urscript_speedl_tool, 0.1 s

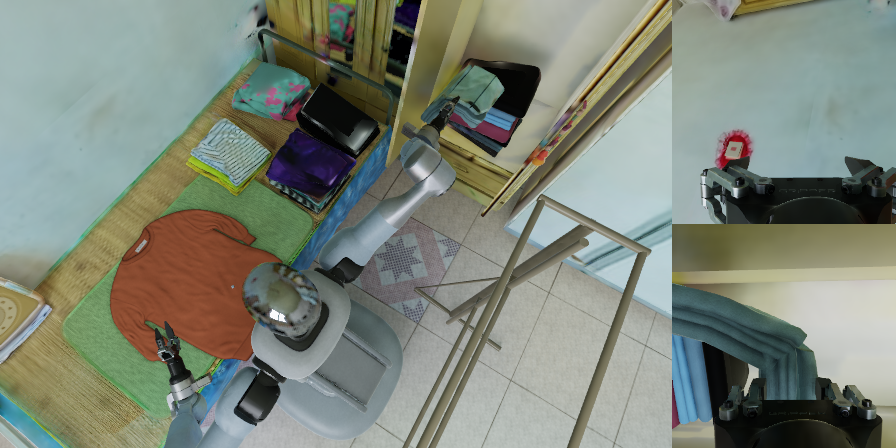R 443 1172 975, 60 8 79, 6 -100 6, 48. L -569 1308 194, -34 -38 86, -14 93 35, 102. Camera 1613, 0 92 39, 100 0 0

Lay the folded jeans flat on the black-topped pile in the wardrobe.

speedl(in_tool([0.017, 0.015, 0.148, 0.00, 0.00, 0.00]), a=5) # right
rq_move(238) # right
speedl(in_tool([0.000, 0.000, 0.000, 0.00, 0.00, 0.00]), a=5) # left
rq_move(0) # left
